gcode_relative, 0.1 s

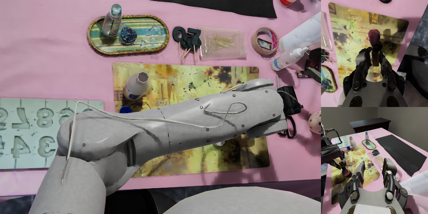R 411 -388 220, 49 85 -17, 87 -50 0, 51. L 281 -242 106, 7 -40 -91, -98 -18 1, 19. Camera 157 210 849, 21 -29 -93, -8 -96 28

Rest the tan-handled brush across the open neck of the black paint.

T1 G91 G1 X0.0 Y0.0 Z0.0 A0.0 B0.0 C0.0 S51.5
T2 G91 G1 X-2.0 Y-1.4 Z-3.6 A0.0 B0.0 C0.0 S3.4
